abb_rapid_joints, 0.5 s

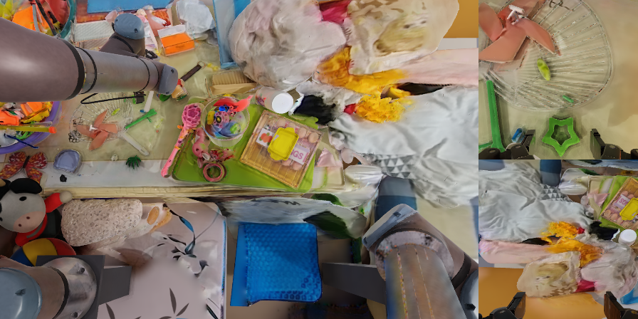R joints 45 -127 110 -95 -71 -41, 376 -478 634, 49 -2 -87, -1 100 -2, 87. L joints 69 -38 94 -135 -78 48, 634 376 33, -9 25 -96, 94 35 0, 64. Camera 80 4 958, 31 0 -95, 0 -100 0
T_ROB_R: MoveAbsJ [45.4,-126.9,109.6,-94.9,-70.5,-41.3], vmax, fine, tool0;
T_ROB_R: g_MoveTo 86.9;
T_ROB_L: MoveAbsJ [68.8,-37.9,93.5,-135.4,-78.1,47.9], vmax, fine, tool0;
T_ROB_L: g_MoveTo 64.2;

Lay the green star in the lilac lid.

T_ROB_R: g_MoveTo 87.6;
T_ROB_L: MoveAbsJ [69.0,-36.7,93.6,-136.4,-78.2,48.0], vmax, fine, tool0;
T_ROB_L: g_MoveTo 63.9;
